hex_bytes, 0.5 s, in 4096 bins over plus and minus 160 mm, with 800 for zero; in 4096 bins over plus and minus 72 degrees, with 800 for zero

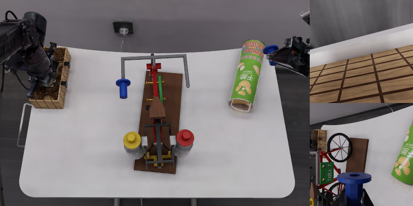R 264 624 398, -65 66 38, 72 69 4, 17. L -302 848 461, 1 100 2, 27 -2 96, 10. Camera 866, 0 91 42, 100 0 0

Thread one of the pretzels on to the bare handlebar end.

8248367A0800800800FFF8007ED74080B7FD7F2FFF
